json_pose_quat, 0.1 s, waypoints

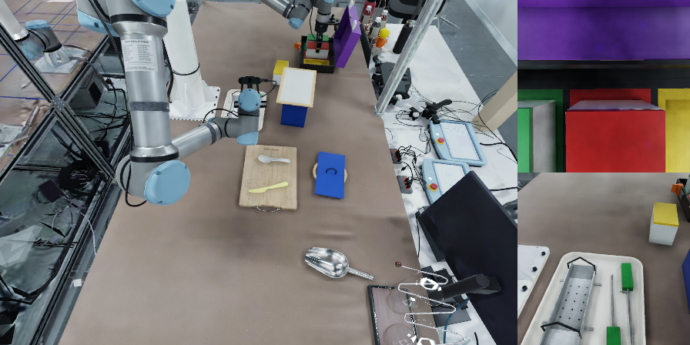R 323 -197 176, -7 70 -71, 100 9 -1, 45. L 684 487 62, 1 -1 -100, -5 -100 1, 71. Camera 419 -1121 994, -3 57 -82, 100 7 1
{"right": {"position": [0.323, -0.197, 0.176], "rotation": [0.282, -0.625, -0.682, -0.255], "gripper": 0.045}, "left": {"position": [0.684, 0.487, 0.062], "rotation": [0.005, 1.000, -0.025, 0.007], "gripper": 0.071}}

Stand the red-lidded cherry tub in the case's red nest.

{"left": {"position": [0.683, 0.488, 0.062], "rotation": [0.004, 1.000, -0.026, 0.009], "gripper": 0.085}}
